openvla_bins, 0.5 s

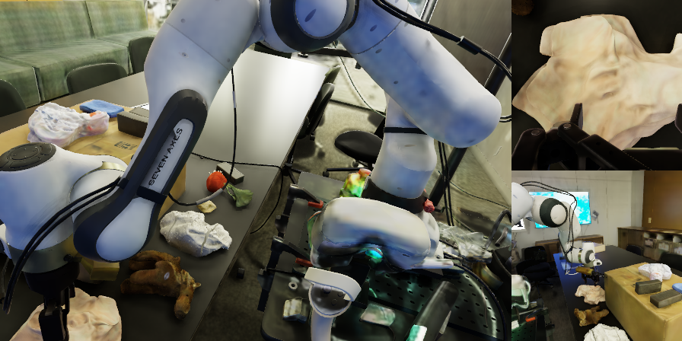R -348 271 583, -15 85 50, 33 52 -79, 88. Camera 688, 16 -85 -51

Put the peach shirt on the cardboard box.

125 161 149 128 128 128 243
